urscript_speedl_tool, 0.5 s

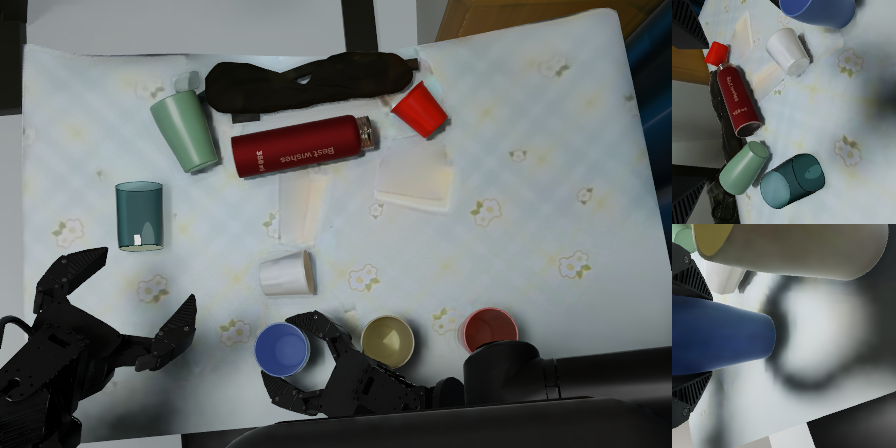R -70 936 -19, -67 68 31, -42 0 -91, 67. L -205 804 71, 35 73 59, -88 4 47, 108. Camera 1009, 0 99 15, 100 0 0

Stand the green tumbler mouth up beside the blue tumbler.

speedl(in_tool([-0.002, 0.000, -0.006, 0.01, 0.00, 0.00]), a=5) # right
rq_move(42) # right
speedl(in_tool([-0.026, 0.055, 0.091, -0.13, 0.21, -0.21]), a=5) # left
rq_move(1) # left
